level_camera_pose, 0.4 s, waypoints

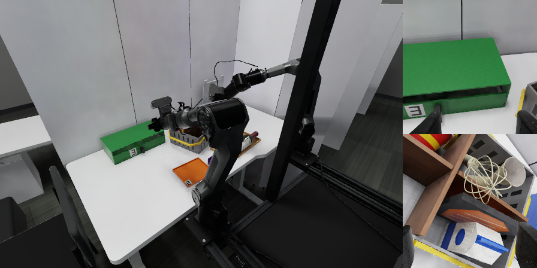R 64 447 945, -47 75 47, 10 -49 87, 67. L -172 424 747, -47 45 76, 85 -3 53, 49. Camera 662, 0 54 84, 100 0 0
R516612486453575547510451587067 L457606437453545576585497553049

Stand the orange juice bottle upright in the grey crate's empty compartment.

R528622478471587540470452582067 L475603418461545580590499544050
